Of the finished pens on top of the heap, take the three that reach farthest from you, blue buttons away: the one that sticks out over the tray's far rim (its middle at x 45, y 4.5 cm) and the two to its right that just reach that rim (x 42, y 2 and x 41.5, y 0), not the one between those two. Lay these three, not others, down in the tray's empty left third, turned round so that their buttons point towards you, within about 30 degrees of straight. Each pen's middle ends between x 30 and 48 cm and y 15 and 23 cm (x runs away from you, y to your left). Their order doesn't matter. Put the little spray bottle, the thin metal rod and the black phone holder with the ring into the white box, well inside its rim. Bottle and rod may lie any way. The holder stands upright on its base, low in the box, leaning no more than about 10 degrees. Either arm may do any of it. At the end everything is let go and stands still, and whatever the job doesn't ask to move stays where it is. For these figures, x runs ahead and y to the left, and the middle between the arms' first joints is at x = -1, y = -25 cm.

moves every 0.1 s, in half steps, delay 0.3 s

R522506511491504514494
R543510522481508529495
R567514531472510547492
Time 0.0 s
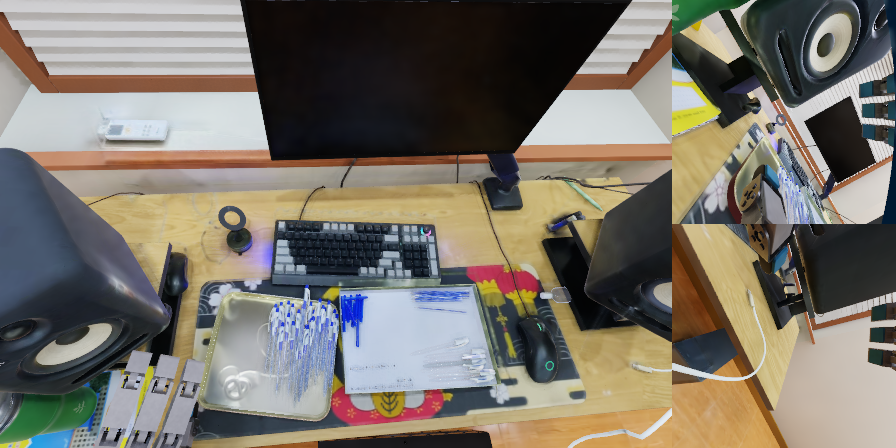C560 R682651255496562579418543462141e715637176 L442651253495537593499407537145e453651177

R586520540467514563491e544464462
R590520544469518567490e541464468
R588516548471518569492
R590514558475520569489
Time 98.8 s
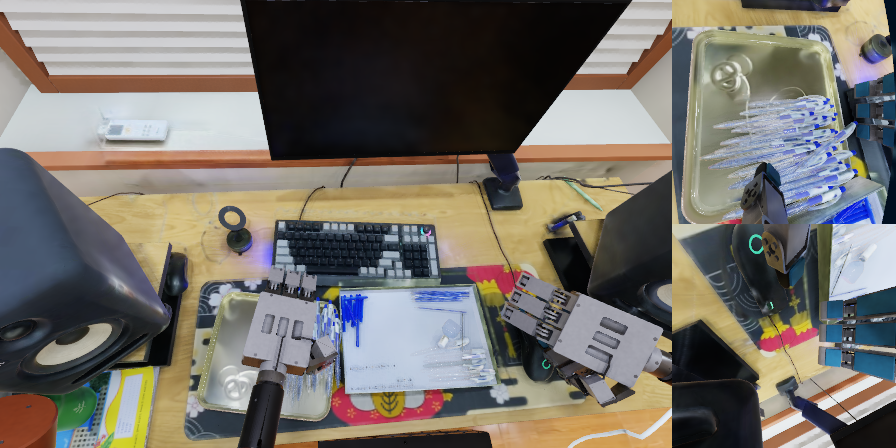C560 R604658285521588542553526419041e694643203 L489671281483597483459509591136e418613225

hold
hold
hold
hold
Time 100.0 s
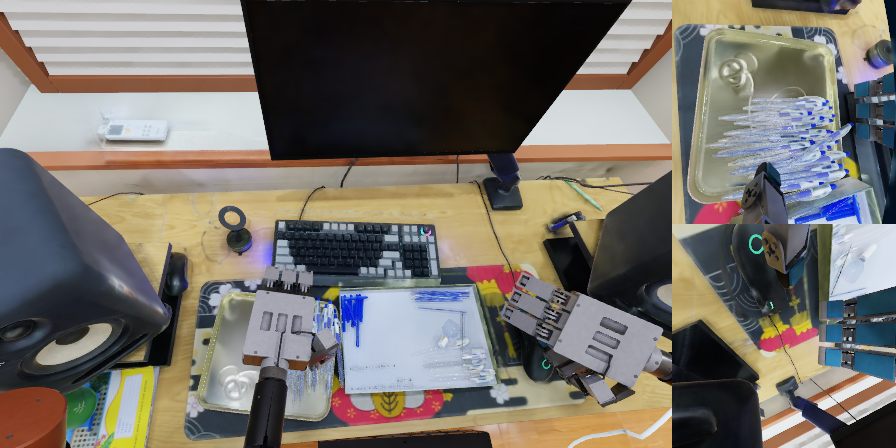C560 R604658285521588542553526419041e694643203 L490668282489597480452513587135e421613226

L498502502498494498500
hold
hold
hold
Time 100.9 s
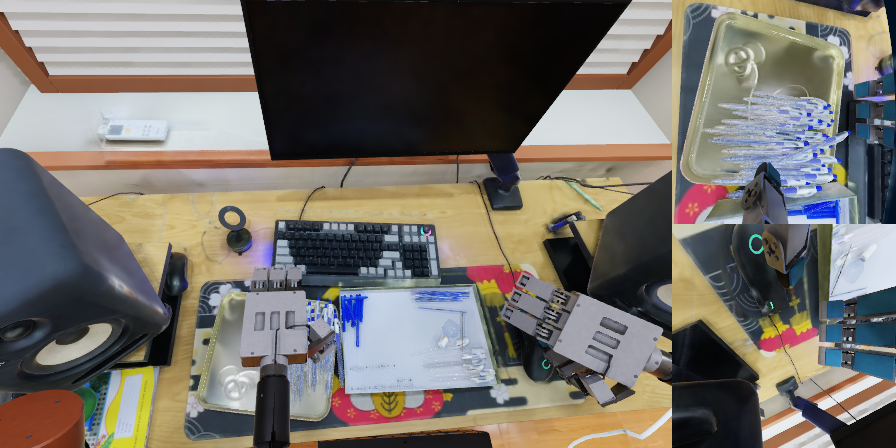C560 R604658285521588542553526419041e694643203 L489668283498598479442516580135e424616226

L502504496
L500504496
L500504498e501512488
L500502498e501512488
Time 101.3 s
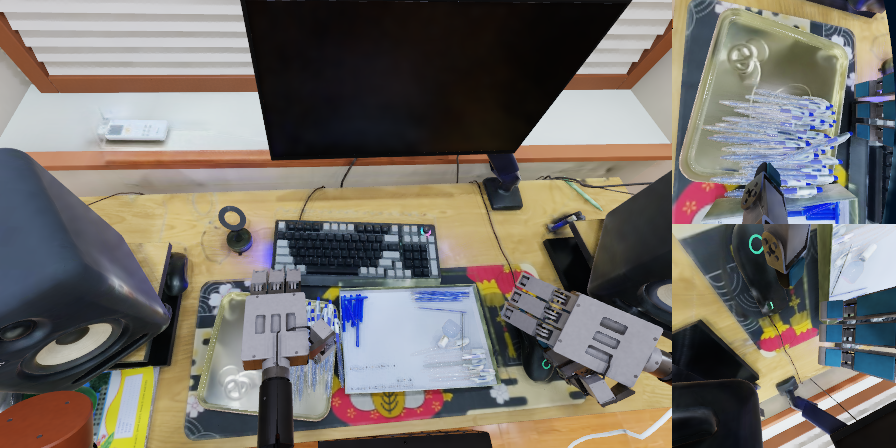C560 R604658285521588542553526419041e694643203 L490669283499598479440516578135e426618225

L500502496
L502502496
L502504498
hold
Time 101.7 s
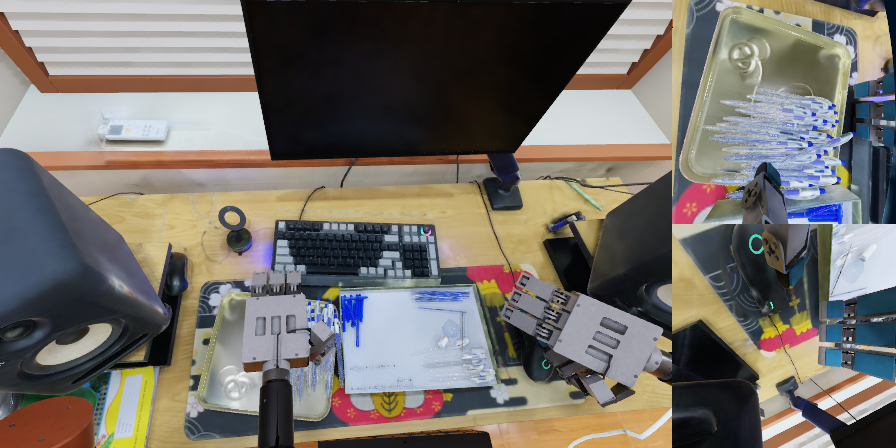C560 R604658285521588542553526419041e694643203 L490669282499598479440516578135e426619224

L500502498
L500504496
hold
hold
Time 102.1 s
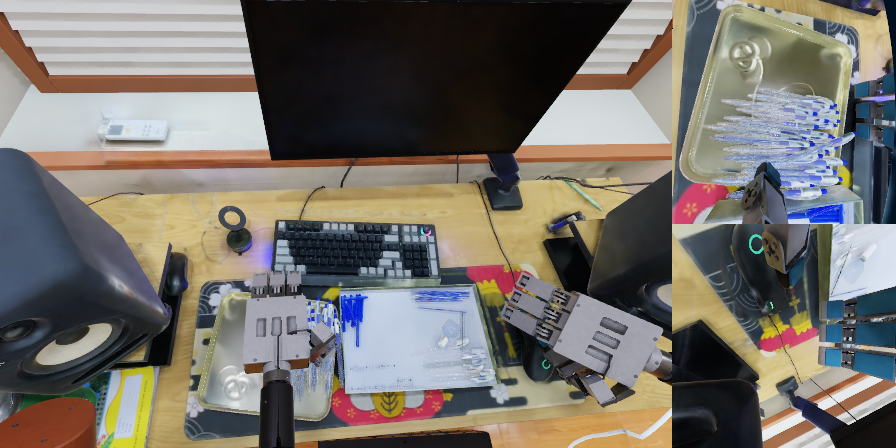C560 R604658285521588542553526419041e694643203 L490670282499598479439516578135e426620224

hold
hold
L502500506
L504498510502496500500
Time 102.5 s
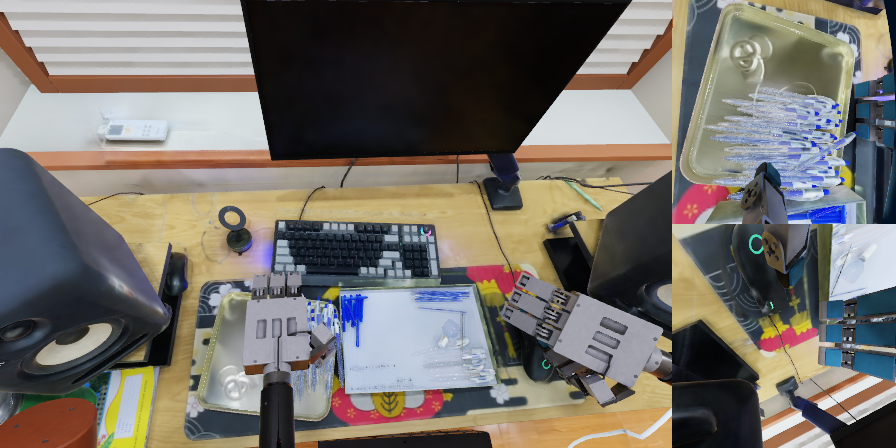C560 R604658285521588542553526419041e694643203 L490670281499598479440516578135e426620223

L506498510502494502494
L506500508500494500494
L502500508
L500500508
L500500506500500500496
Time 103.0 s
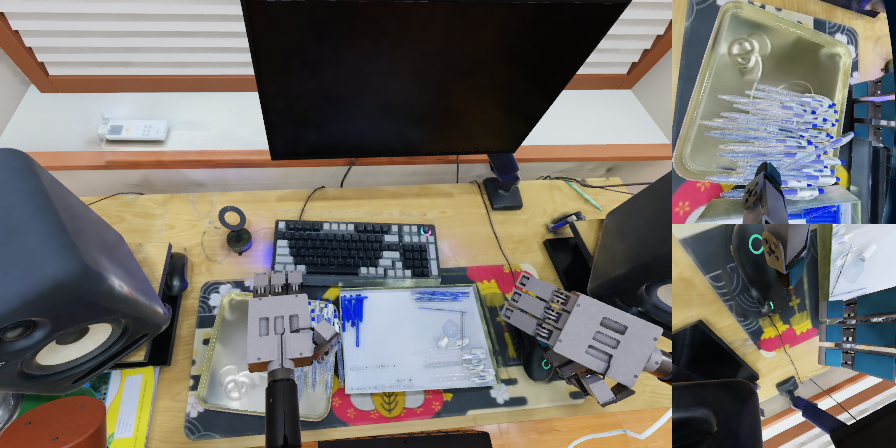C560 R604658285521588542553526419041e694643203 L491670283499598480437515576130e428620224

L500498504
L500498502500500500487
L500500502500500500490e500508492
Le500508492
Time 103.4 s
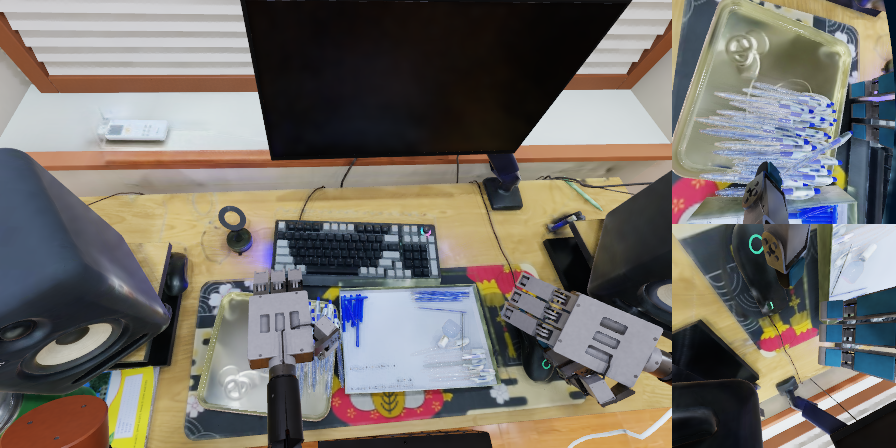C560 R604658285521588542553526419041e694643203 L491670284500598480436515576126e429621224

L500502498500500500505
L500500498500500500505
L500500500500500500505
L500502500500500500505
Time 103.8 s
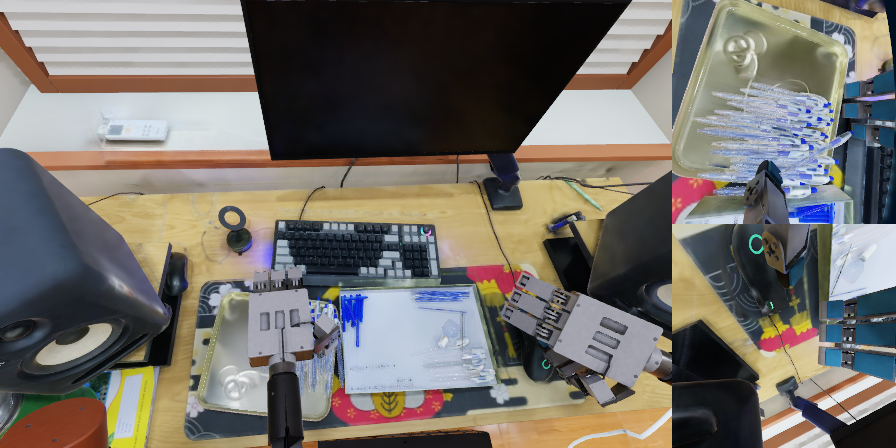C560 R604658285521588542553526419041e694643203 L491670285500598480437515576119e429621224

L500502500500500500506
L500502498500500500505
L500500498500500500505
L500500498498500500505
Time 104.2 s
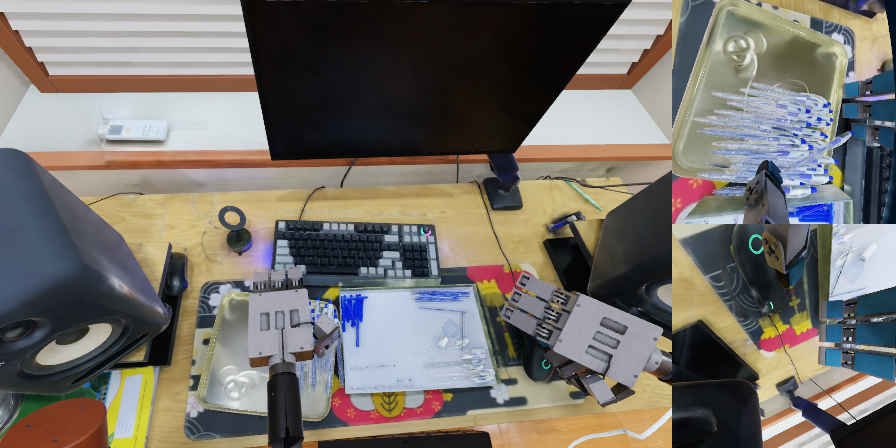C560 R604658285521588542553526419041e694643203 L491670285500598481436515576118e429621224

L500502500498500500505
L500502500500500500505
L500502498500500500505
hold
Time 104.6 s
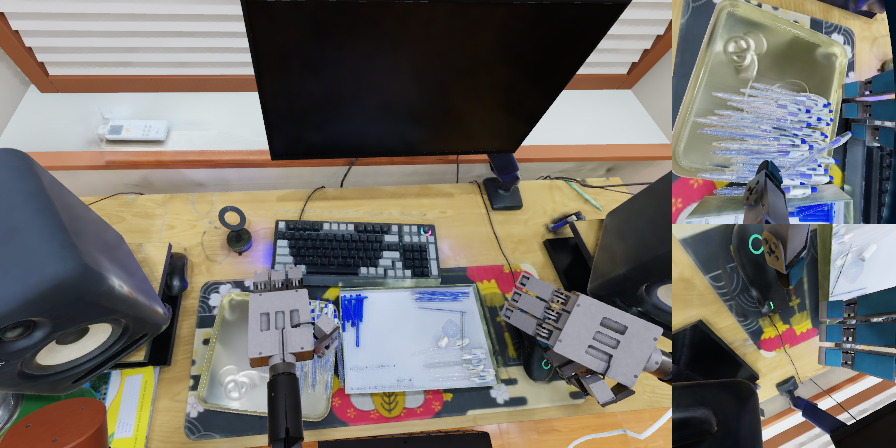C560 R604658285521588542553526419041e694643203 L491670285499598481437515576118e429621224

hold
L500494500
L500486500
L500466500
L500448498
L504446492498482502500
L509450486496466506500
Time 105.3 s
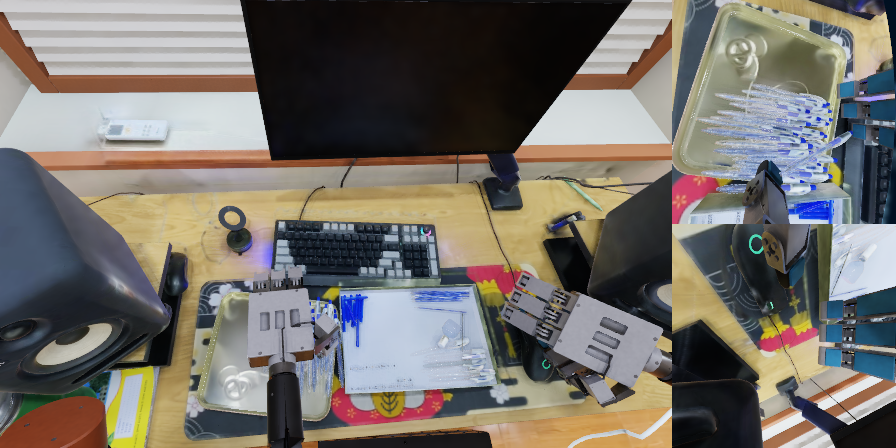C560 R604658285521588542553526419041e694643203 L491667285499598480437515576115e431621224

L516448497490450492500
L518444511489436477500e624514505
L504456508483434477500e616508497
L492476500475436477500
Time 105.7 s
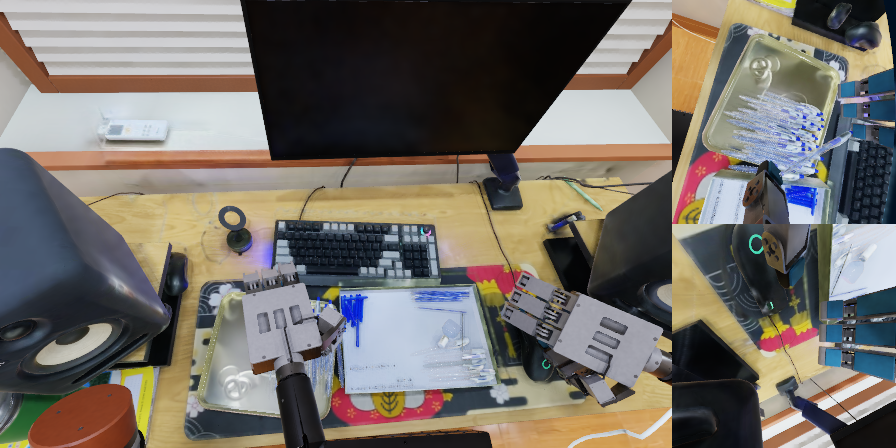C560 R604658285521588542553526419041e694643203 L491656283502597477423516562115e442620228

L480480495469436481500
L470482493465440484500
L462472498464438490500e569446525
L456462504462438496500e569426531
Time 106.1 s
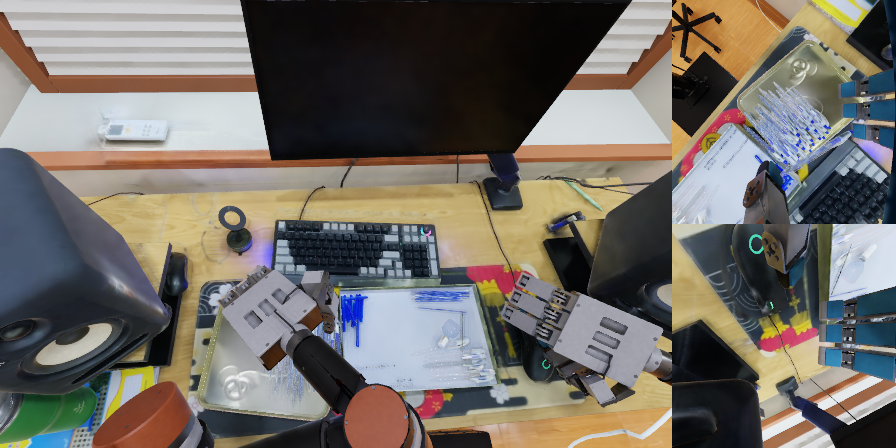C560 R604658285521588542553526419041e694643203 L490648284530590470407535513115e464619230

L454460504470434497500
L448454506478430499500
L454474504488432499500
L458496498498430500500
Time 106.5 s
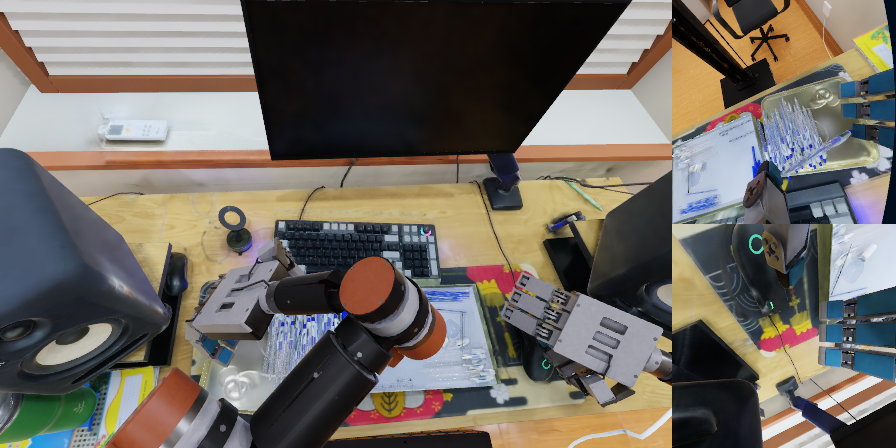C560 R604658285521588542553526419041e694643203 L481642283551579467417537459115e476605237

L459524486502428506500e510468510
L461544482504430510500e508484506
L461560468501434514500
L454564460499434522500
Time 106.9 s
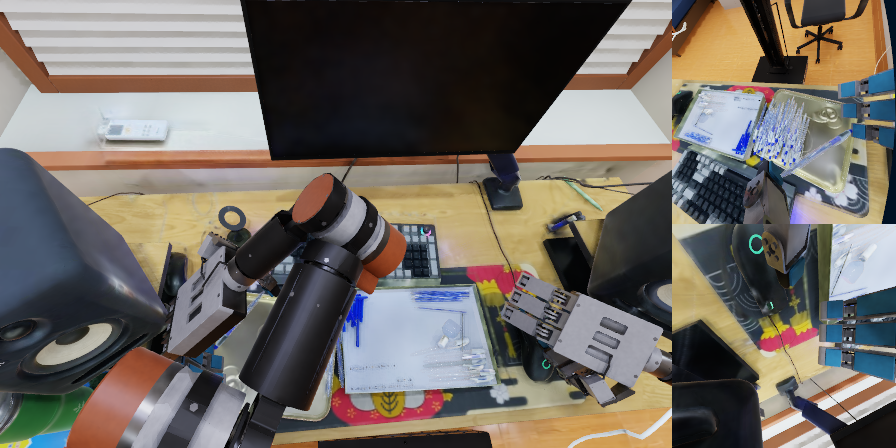C560 R604658285521588542553526419041e694643203 L470639284561579495451533419115e479589243

L469562469497456514500
L485556481498480506500
L494538492498492504500
L500522496
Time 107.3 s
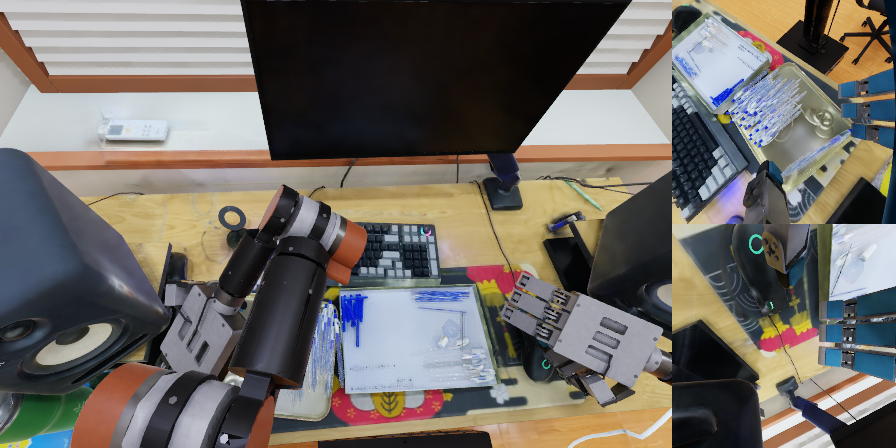C560 R604658285521588542553526419041e694643203 L461652277545586525492532405115e479588244

L502510500
hold
hold
hold
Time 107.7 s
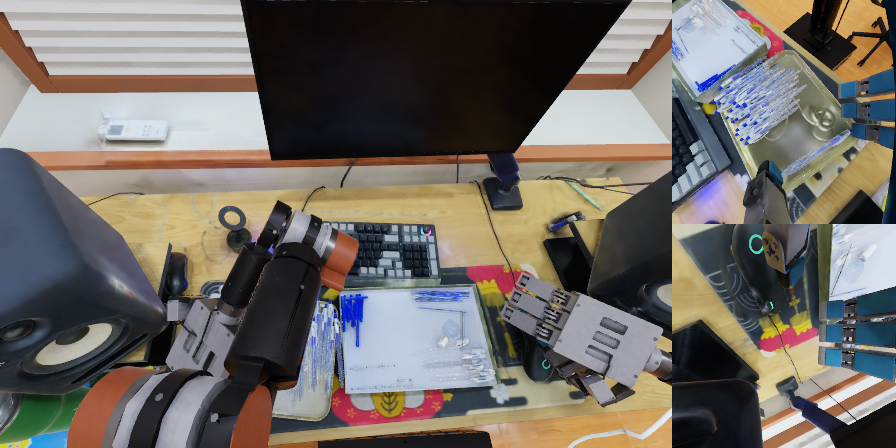C560 R604658285521588542553526419041e694643203 L459659276541587527497531405115e478586245

Le498510498
Le498512496
hold
Le494506498
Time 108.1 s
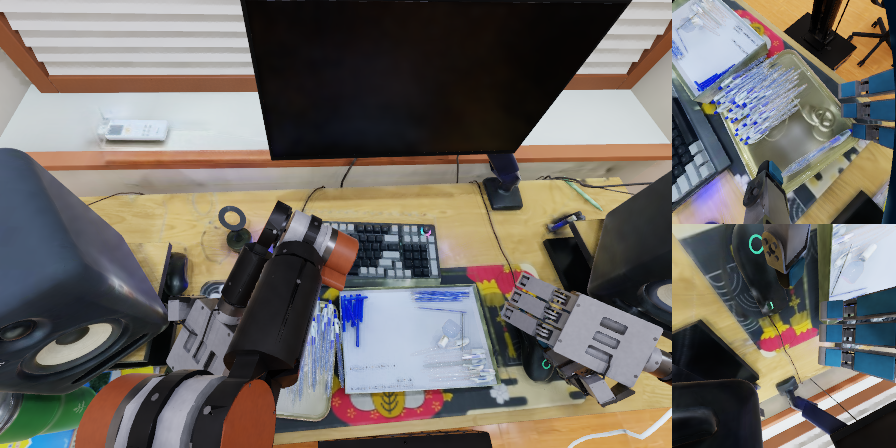C560 R604658285521588542553526419041e694643203 L459660276541587527497531405115e478584246

Le496510496
Le494510496
Le492508496
Le492508496
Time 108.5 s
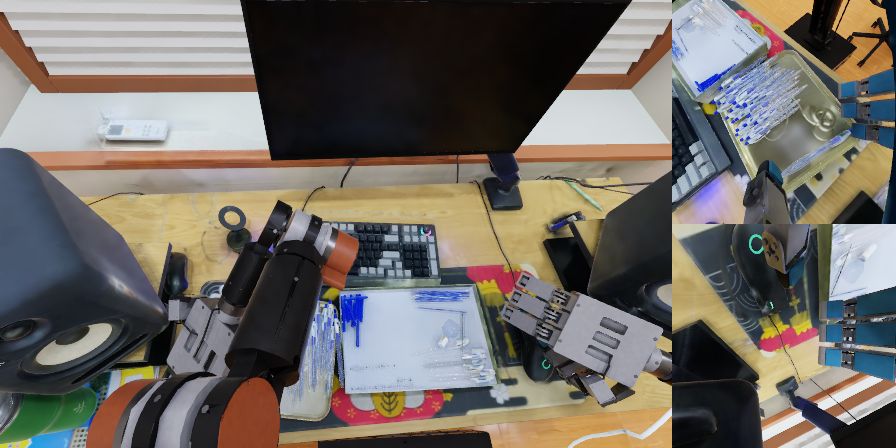C560 R604658285521588542553526419041e694643203 L459660276541587527497531405115e479585246

Le490510496
Le490510496
Le490510496
Le490508496
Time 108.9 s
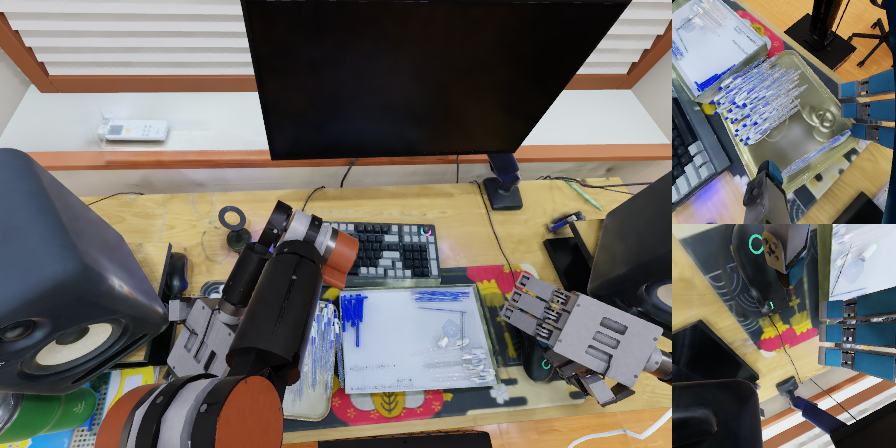C560 R604658285521588542553526419041e694643203 L459660276541587527497530405115e479585246

Le488508495
Le490510496
Le490510496
Le488508495
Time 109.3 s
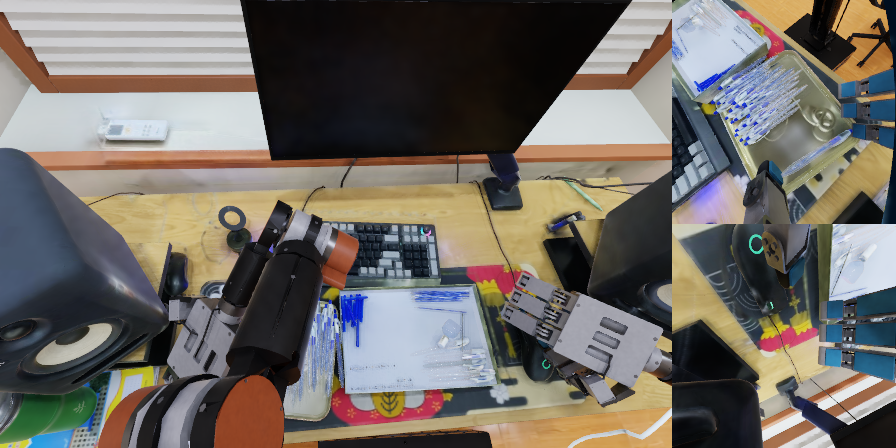C560 R604658285521588542553526419041e694643203 L459660276541587527497530405115e480585246

Le488508495
Le488510495
Le490510496
Le488510495
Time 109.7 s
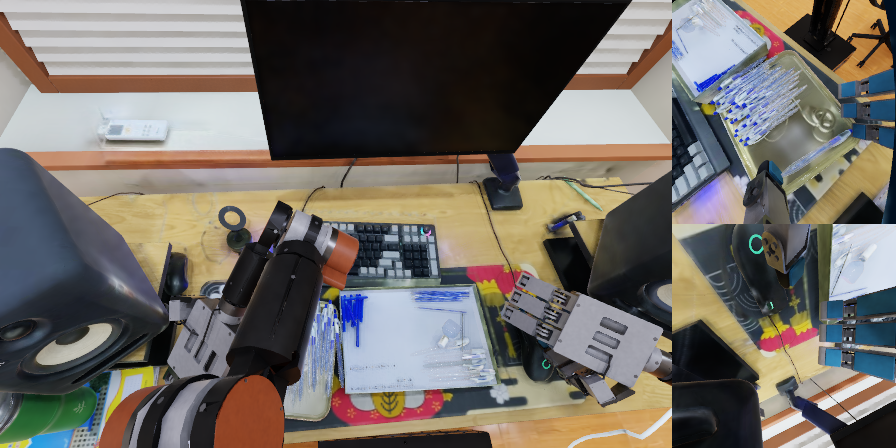C560 R604658285521588542553526419041e694643203 L460660276541587527497530405115e480585246

Le488510495
Le488510495
Le488510495
Le506516494
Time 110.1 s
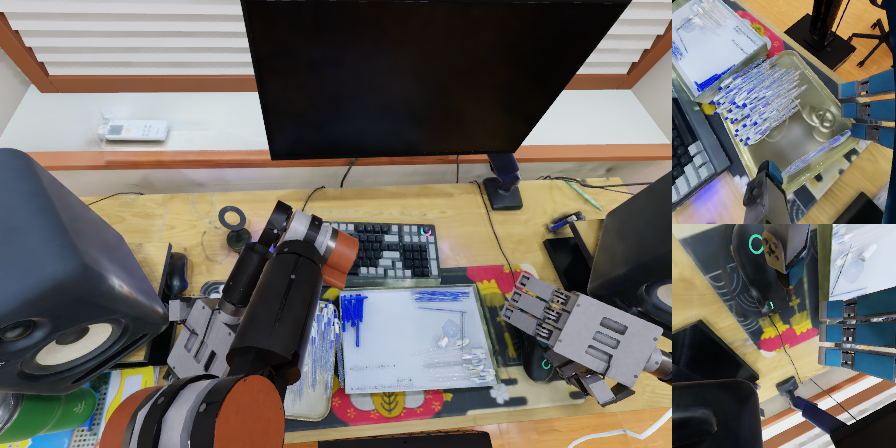C560 R604658285521588542553526419041e694643203 L460660276541587527497530405115e480585246

L502502500502500498500e506518492
L506506498e500516494
L498504504e498500500
L504502502502500496500
L508504500
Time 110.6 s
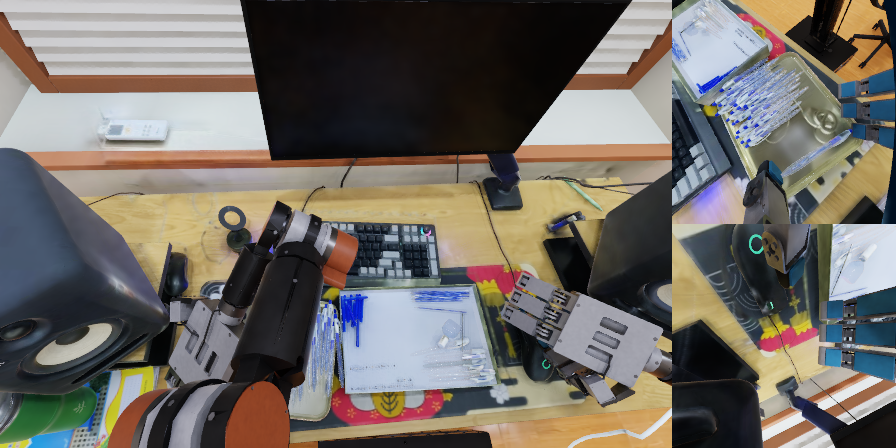C560 R604658285521588542553526419041e694643203 L460660276542586527498531405115e481587245

L504506500e498500500
L504502502
L502502502
L504502502500502496500e504514494
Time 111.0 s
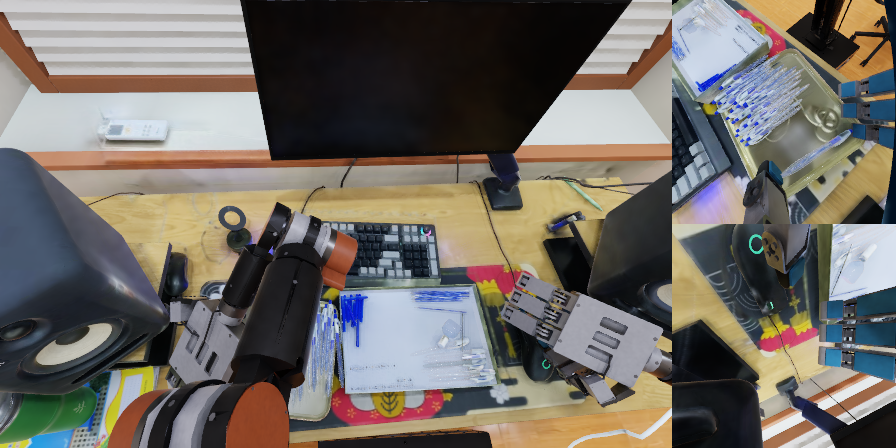C560 R604658285521588542553526419041e694643203 L460661276543586528498532405115e481588245

L504502500e506516494
L504504498
L502504502
L504504500
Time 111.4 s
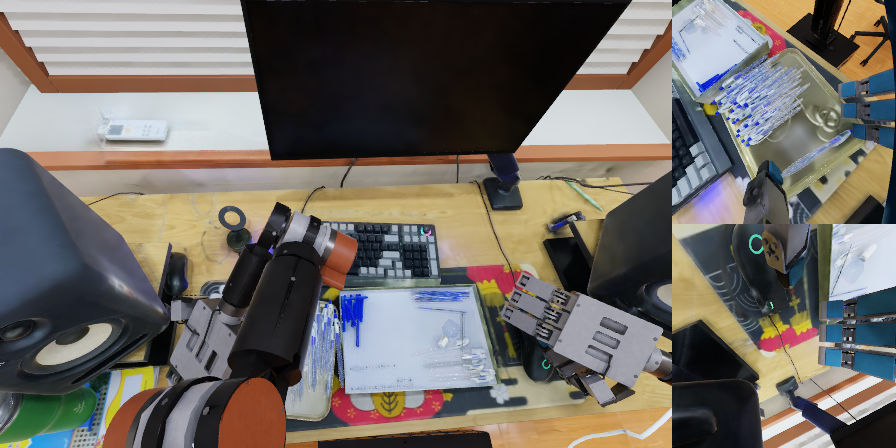C560 R604658285521588542553526419041e694643203 L460662276544586528498532405115e480586246

Le504518494
Le504518494
Le500516494
Le500514494
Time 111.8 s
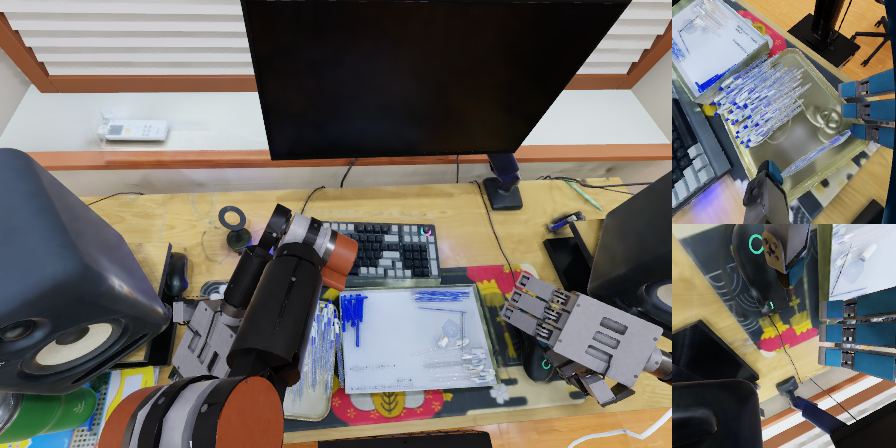C560 R604658285521588542553526419041e694643203 L461662276544586528498532405115e479586246

Le500514494
Le498514496
Le498512496
Le498510496
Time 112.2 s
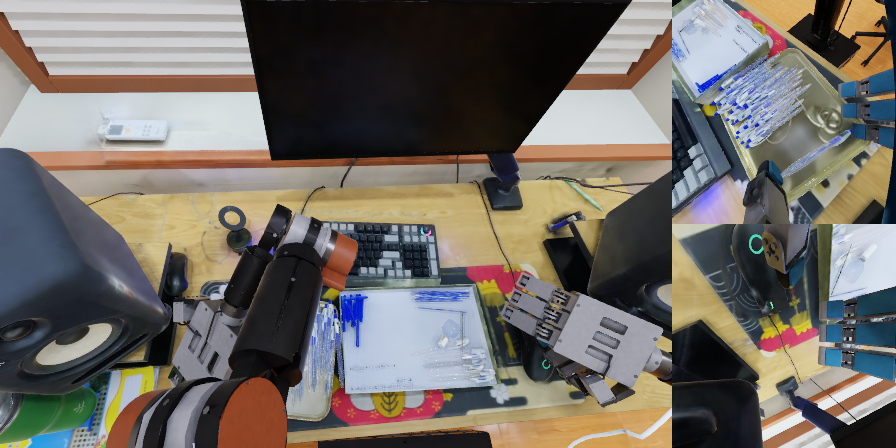C560 R604658285521588542553526419041e694643203 L461663276544585528498532405115e480586245

Le496510498
Le496510498
Le496510498
Le496510498
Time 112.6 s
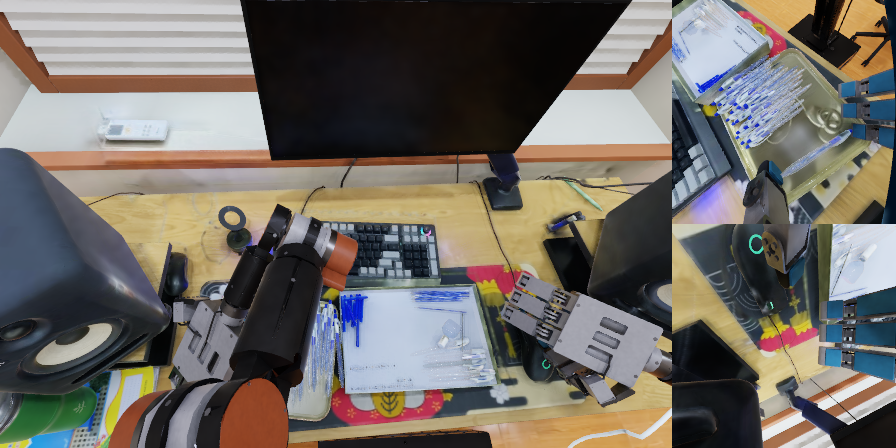C560 R604658285521588542553526419041e694643203 L461663276544585528498532405115e480587245

Le496510498
L500500500502500498517
L500500500502500498517
L498498500500498502512e496494502
L500492500500500500507e496492504
L500482500500502498505
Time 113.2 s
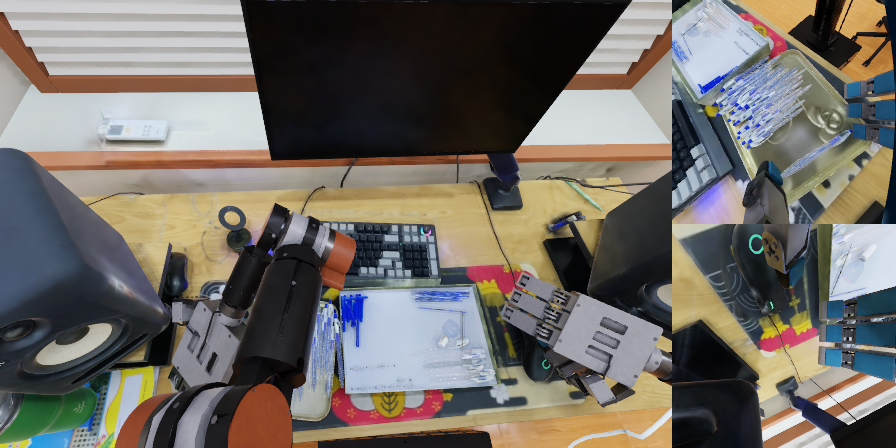C560 R604658285521588542553526419041e694643203 L461662276545585528498533405124e481589244

L502478498e508510494
L512448511498516496500
L521422521498534490500
L535420530499554484500e525496487
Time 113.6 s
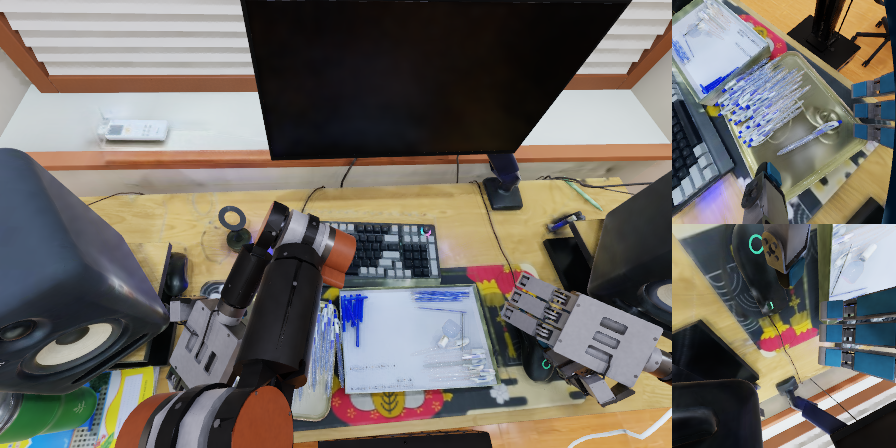C560 R604658285521588542553526419041e694643203 L461660276544585528498532405131e482589244

L545428532499570482500
L543440526499574486500
L543456516498576492500
L548488506504574498500
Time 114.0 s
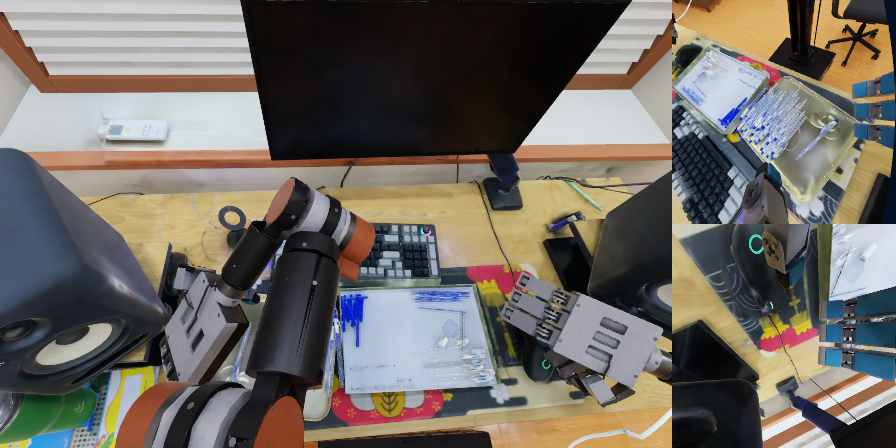C560 R604658285521588542553526419041e694643203 L467645281559580508470531410132e485587242

L552514502512578503500
L556536494524574503500
L565548489532570499500
L559544487536570504500
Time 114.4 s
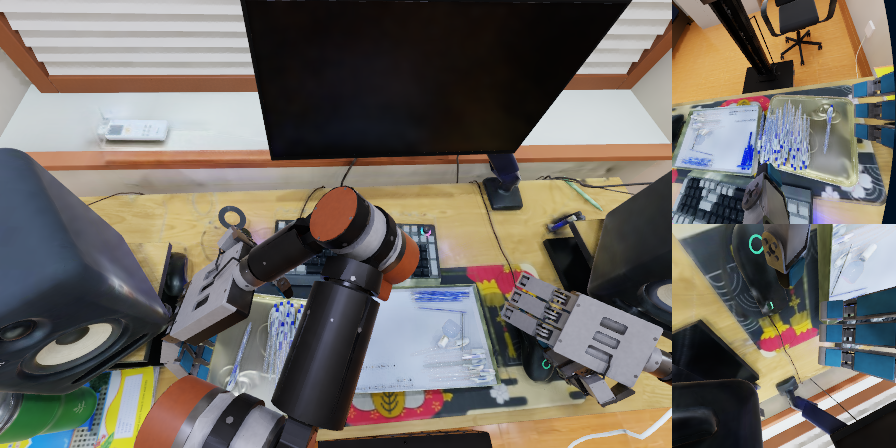C560 R604658285521588542553526419041e694643203 L476638284557578474427534441132e488597236

L552530492540570504500e425600439
L541522484532572511500e400578460
L525514477527574519500
L522518453517574521500
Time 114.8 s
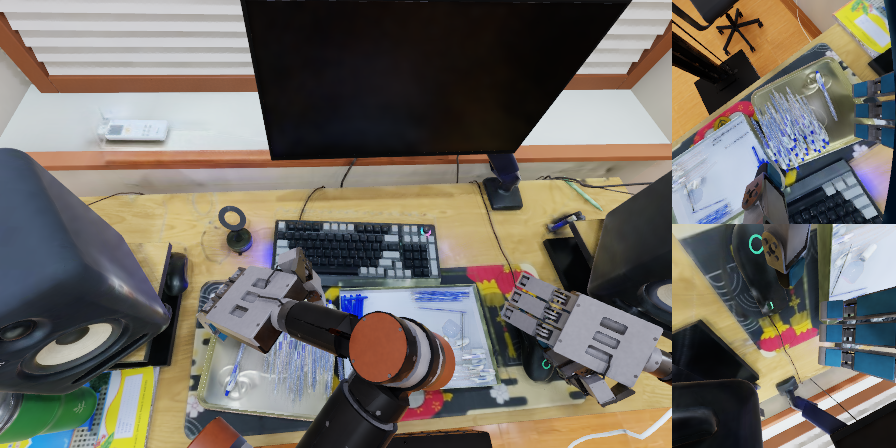C560 R604658285521588542553526419041e694643203 L488647285538587470408539497133e483622221

L519522429511576523500
L515526435507572518500
L510530444507572514500e312372624
L499538470504564506500e301300663
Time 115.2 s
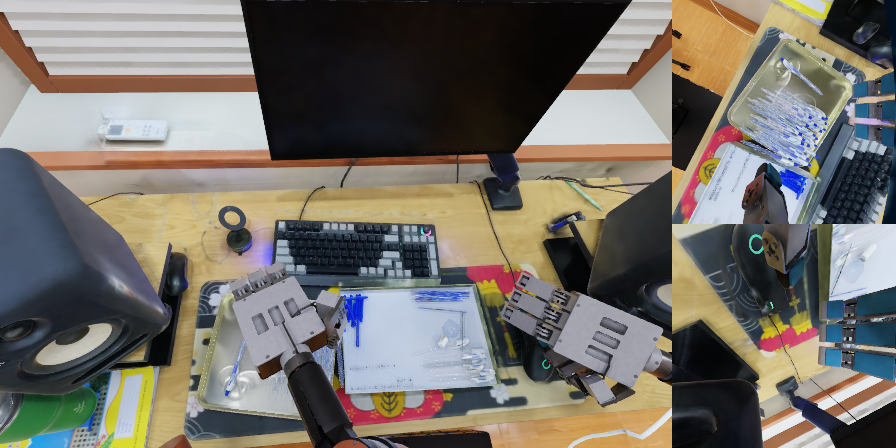C560 R604658285521588542553526419041e694643203 L493650280509596473418522552133e460633215

L456550494505566512500e312318596
L452550496502550510500e367392514
L476534491498532504500
L497514486498518502500
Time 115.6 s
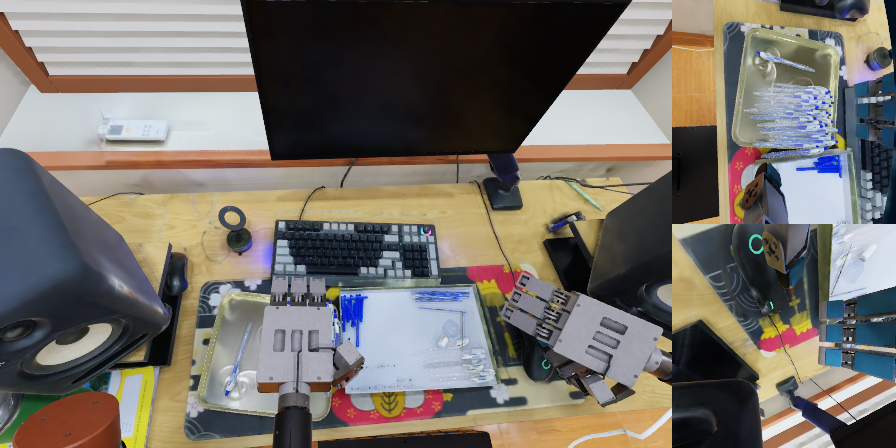C560 R604658285521588542553526419041e694643203 L499655273496598478446516583134e433621225

L501504484498506502500
L509502482
L509502482
L509502480
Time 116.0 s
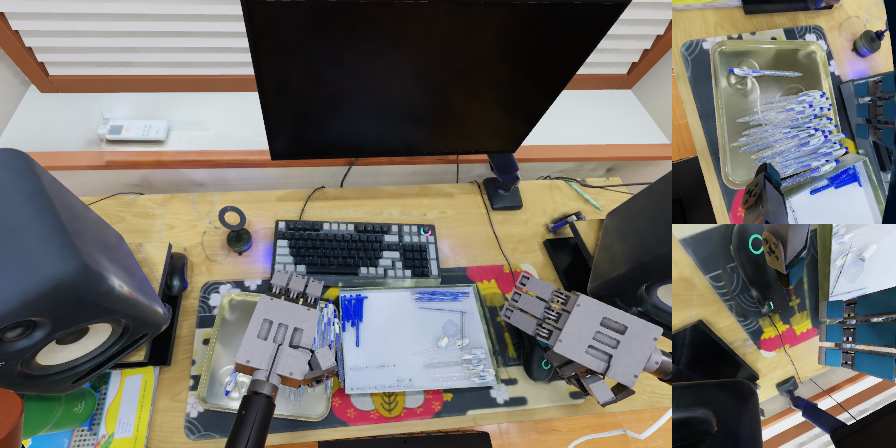C560 R604658285521588542553526419041e694643203 L492663275487598482468513594134e413605226

L507502480
L505502488
L502502494
L502500496
hold
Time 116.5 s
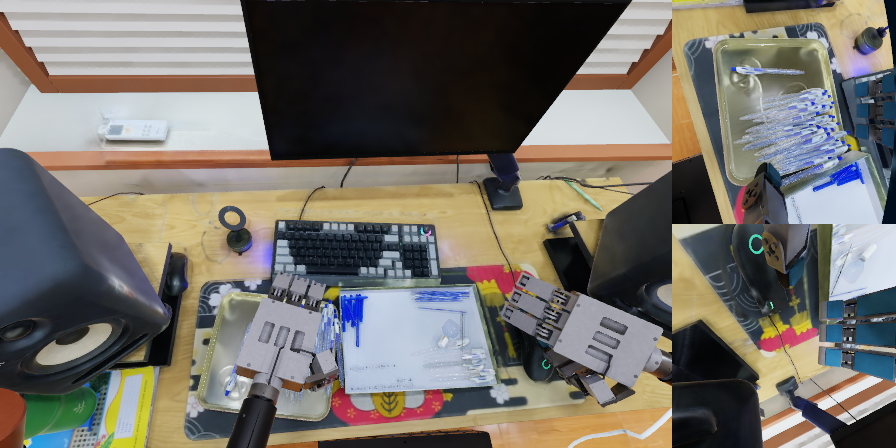C560 R604658285521588542553526419041e694643203 L492663274487598482469514594134e413606226

hold
hold
hold
L500502500
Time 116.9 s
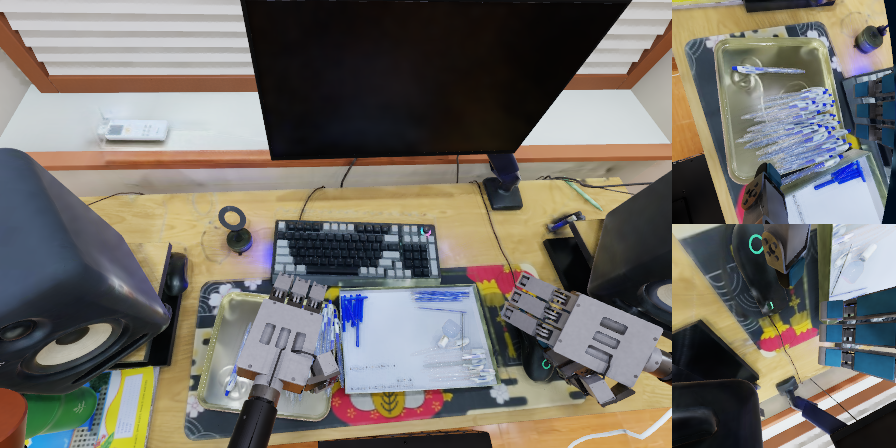C560 R604658285521588542553526419041e694643203 L493663273487597482469514594134e413606226

L500504500
L500504498
L500506498
L500506500
L500504500e504488510
L500504500e504488510
L500504500
